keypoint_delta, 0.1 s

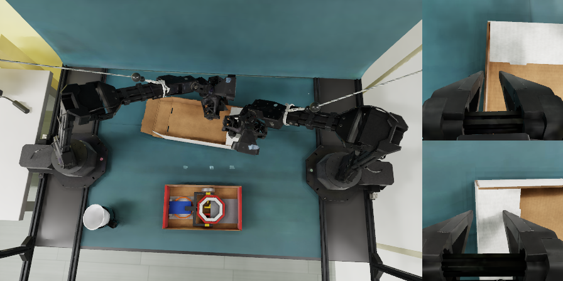R 103 968 255, -17 97 -17, -98 -14 16, 35. L 57 965 375, 57 82 -5, -10 1 -99, 18. Camera 1026, 0 97 24, 100 0 0

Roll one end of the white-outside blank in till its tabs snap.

R513507495491502505483494507 L486511505495504502493505493
